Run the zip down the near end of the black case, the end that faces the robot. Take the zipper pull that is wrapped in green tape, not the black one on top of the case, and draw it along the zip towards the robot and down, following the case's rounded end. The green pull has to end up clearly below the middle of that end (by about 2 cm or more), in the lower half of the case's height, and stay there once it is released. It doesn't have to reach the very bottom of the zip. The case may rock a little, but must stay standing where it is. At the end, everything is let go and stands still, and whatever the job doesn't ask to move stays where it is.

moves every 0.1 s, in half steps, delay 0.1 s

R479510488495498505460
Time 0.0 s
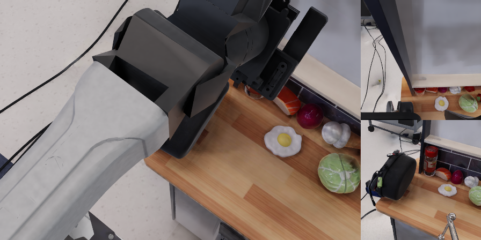C570 R523632323547567558578500437073

R458520476492498510460
R425540454485496517469
R400560443481494524491
R388590431474494532508
R388606431470496535500
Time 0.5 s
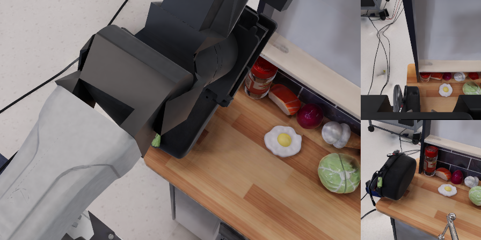C570 R511635316539573555580502440030

R397614438470496535500
R409616443472496532500
R431608453475498528500
R445602460477498525500
R461582471482498520500
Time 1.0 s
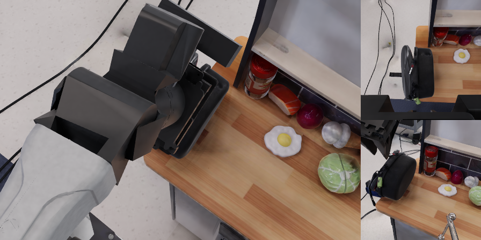C570 R495653306524587544581507442028

R472566481487498517500
R479546488490498512500
R481536488490498510500
R485532489492500510500
R485530489492500510500
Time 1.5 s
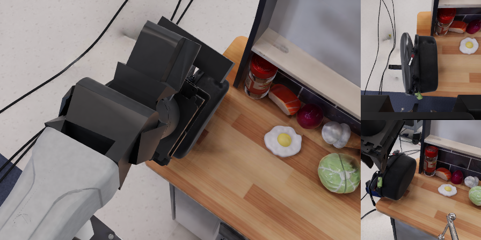C570 R492659304520589541581509442028

R485530487490500510500
R485532487489500508500
R487526488491500508500
R492514493495498505500
R496504499
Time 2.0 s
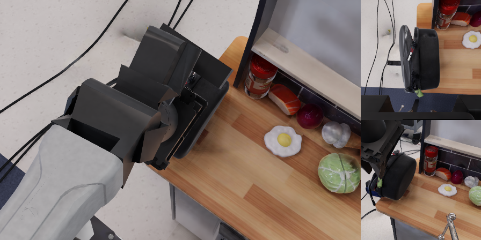C570 R491662303517591538581509442028

hold
hold
hold
R501518504
R500534510
R501546514
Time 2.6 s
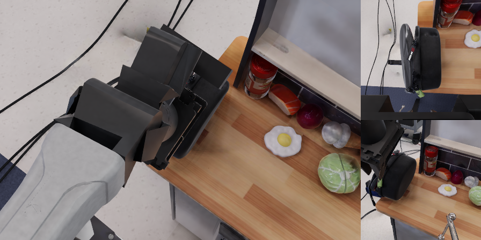C570 R491664304516591538581510443028

R501548514
R503540514
R502534512498500500500
R504522509
R503514505
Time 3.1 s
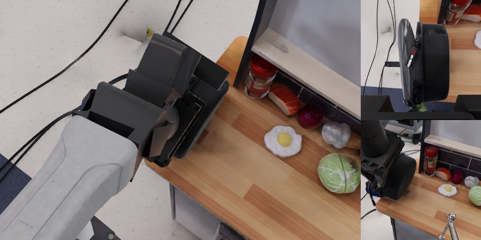C570 R491672307514592538582510444028

R503506504
R503502504
R503500504
hold
hold
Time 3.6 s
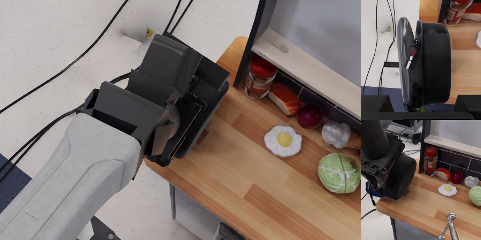C570 R491674307514592537582510444028

hold
hold
hold
R500500500500500498472
R498500502500500498472
R498500500500500500487
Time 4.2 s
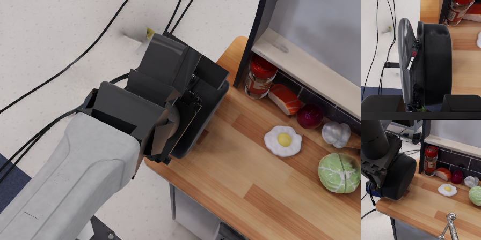C570 R491674308514592538582510444011

R500500500500500500492
R498504498504500497492
R497508496505502497492
R492518491512502491492
R492526491518502488492
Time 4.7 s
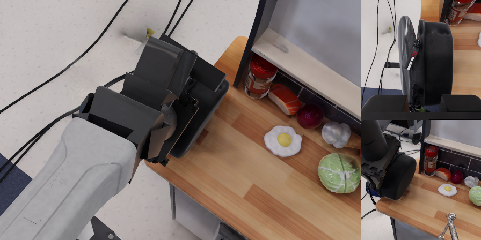C570 R490675307515591540582511444009

R492538491523504483492
R496546493527506480492
R499550496528506478492
R504550499528508478492
R507546503524508479492
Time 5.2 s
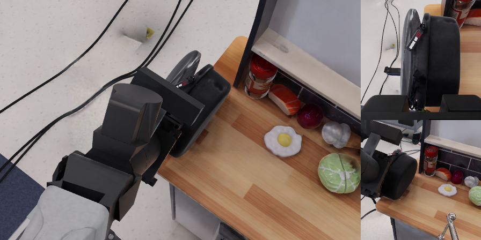C570 R488684308527578557583512445009

R509540504521508481492
R511530504517508484492
R511522504514506487492
R511514502508506490492
R510510500505504493492
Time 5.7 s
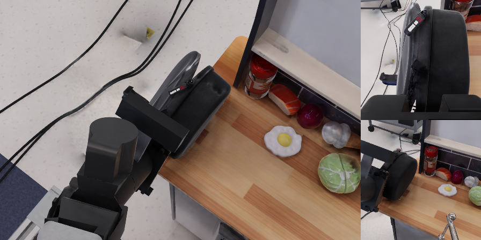C570 R489692310536564568583511445009

R510506498503504495492
R508502498
R508500498
R508498498
R508498498
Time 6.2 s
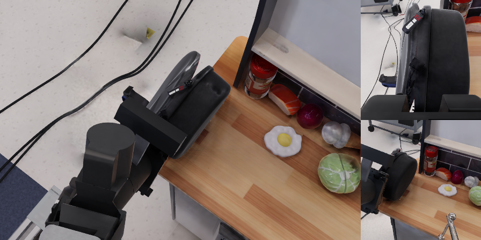C570 R489692310537562569583512445009

R508500498
R508500498
R508500498
R508498498497502496516
R507498496497502496516
R507496496498502498515
R505492497
R493474485494500501500
R484458471489500506500
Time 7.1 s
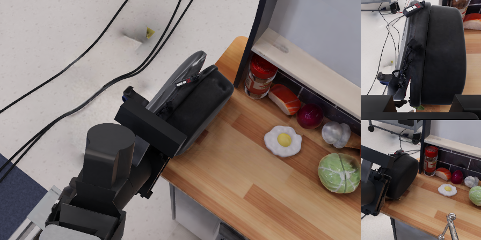C570 R489693308537564567582510444025

R480426472489500508500
R481392488494500511500
R489376515504498507500
R492388522506498509500
R491430516506498507500
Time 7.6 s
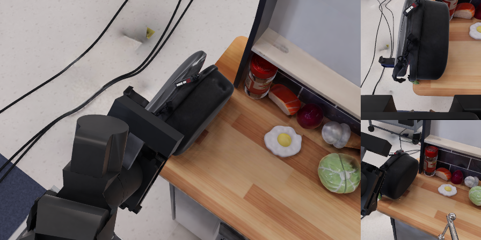C570 R485684299533576555582506443025

R493458514507498505500
R494474511507498503500
R496476511507498503500
R496476511507498503500
R496476511507498503500
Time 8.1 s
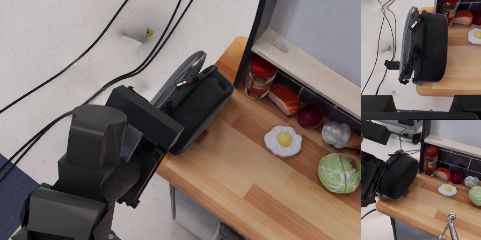C570 R484678299532577556582508443025

R498478511507498503500
R500486508
R498494502
hold
hold
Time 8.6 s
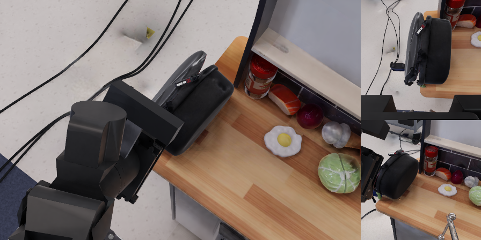C570 R483675301530576558582510444025

hold
hold
hold
hold
hold
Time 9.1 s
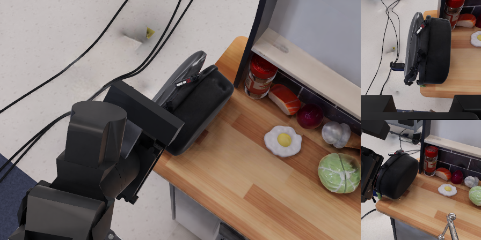C570 R484675301530576558582510444025

hold
hold
hold
hold
hold
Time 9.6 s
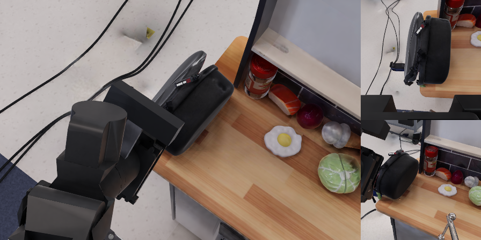C570 R484675301530576558582510444025

hold
hold
hold
hold
hold
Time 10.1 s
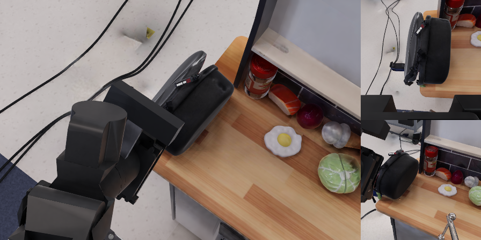C570 R484675301530576558582510444025

done
